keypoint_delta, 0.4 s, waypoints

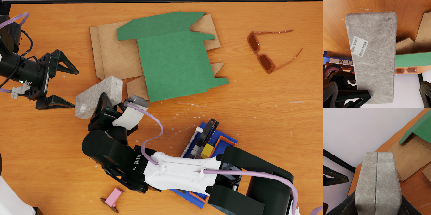R -141 703 325, -20 20 96, 68 73 -1, 36. L -236 693 352, 67 74 0, 1 -1 100, 90. Camera 850, -2 92 40, 100 2 0

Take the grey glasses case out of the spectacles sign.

R498496501528518501478467502 L499501501501500504500499495
